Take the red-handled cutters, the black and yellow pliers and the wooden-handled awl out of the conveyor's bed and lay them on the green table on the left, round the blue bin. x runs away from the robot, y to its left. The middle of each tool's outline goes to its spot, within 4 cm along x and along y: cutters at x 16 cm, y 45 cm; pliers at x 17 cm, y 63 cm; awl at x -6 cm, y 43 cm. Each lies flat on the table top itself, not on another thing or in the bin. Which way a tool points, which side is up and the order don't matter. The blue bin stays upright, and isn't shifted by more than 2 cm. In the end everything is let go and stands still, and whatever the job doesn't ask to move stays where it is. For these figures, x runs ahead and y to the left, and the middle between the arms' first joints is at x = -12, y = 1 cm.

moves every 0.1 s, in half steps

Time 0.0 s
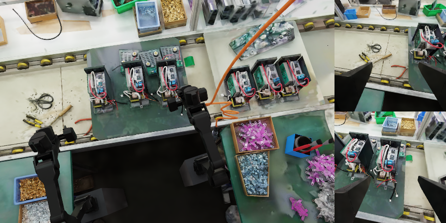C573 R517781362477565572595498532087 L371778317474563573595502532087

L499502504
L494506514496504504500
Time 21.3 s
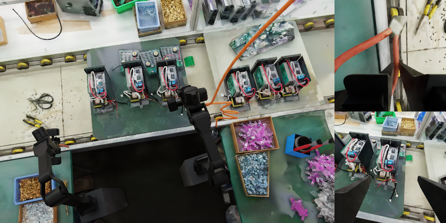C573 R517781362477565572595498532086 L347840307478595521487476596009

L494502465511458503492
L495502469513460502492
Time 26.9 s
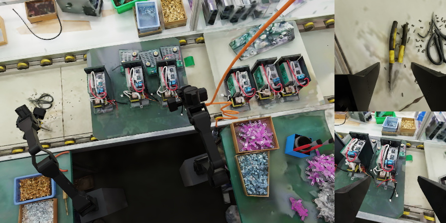C573 R517781362477565572595498532086 L307853342463591519528491596058

L480530522493516504500
L488518514497510503500
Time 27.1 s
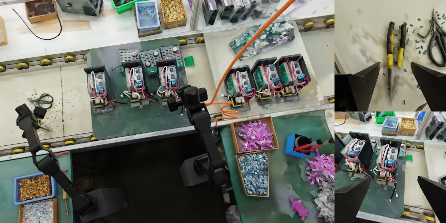C573 R517781362477565572595498532086 L305856343463591519533494594058

L496508504
hold
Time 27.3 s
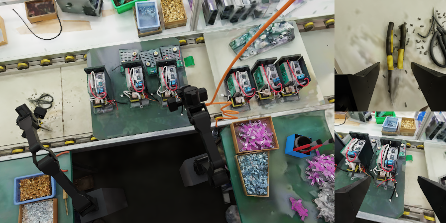C573 R517781362477565572595498532086 L305857344462591519534494594058

hold
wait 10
L497512503
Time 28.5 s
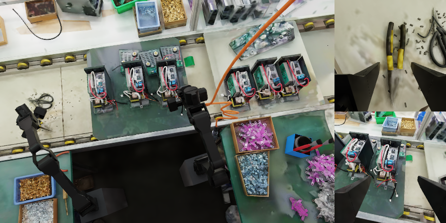C573 R517781362477565572595498532086 L304857344462591520534494594058

L494522508
L491528508
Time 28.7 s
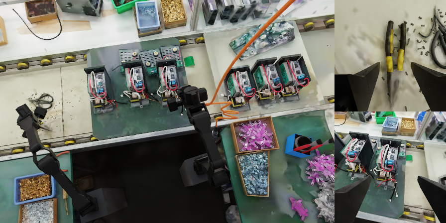C573 R517781362477565572595498532086 L304859344462591520534494594058

L494530508
L493524507
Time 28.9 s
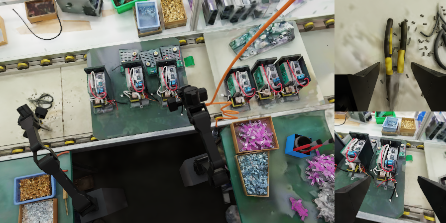C573 R517781362477565572595498532086 L303862345463591520534494594058

L491524508
L490524507
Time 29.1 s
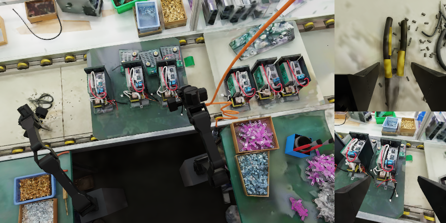C573 R517781362477565572595498532086 L303864346462591520534494594058

L490522504
L494514503
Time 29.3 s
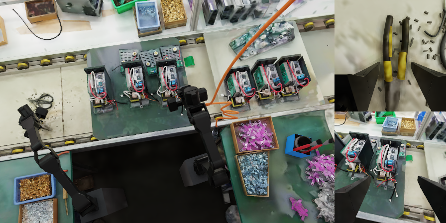C573 R517781362477565572595498532086 L302866346462591520533493594058

L497508500
L500506500499498499460
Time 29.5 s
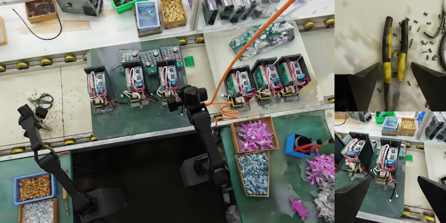C573 R517781362477565572595498532086 L301866346462590520533494594051

L500506500497498500460
L500498497499500501460
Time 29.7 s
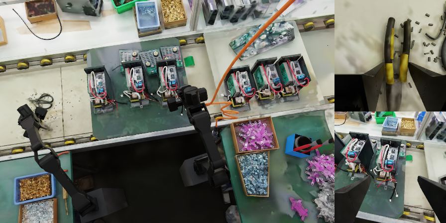C573 R517781362477565572595498532086 L301866346461590519532494594040

L504490496500500500461
L506482494499500499461
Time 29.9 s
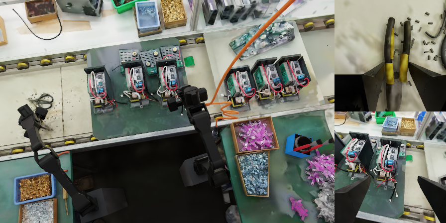C573 R517781362477565572595498532086 L302866346462591518533494594040

L503474494500500500461
L503466497
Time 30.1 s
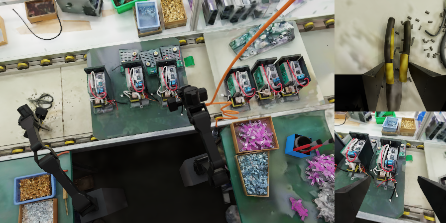C573 R517781362477565572595498532086 L302864345463591518533494594040

L501462499
L503468497
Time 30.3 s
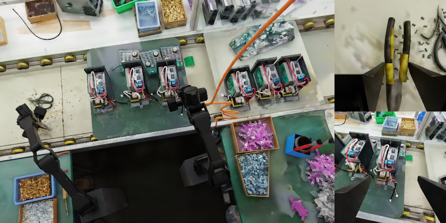C573 R517781362477565572595498532086 L303860345462591519533494594040

L501468496
L500478497
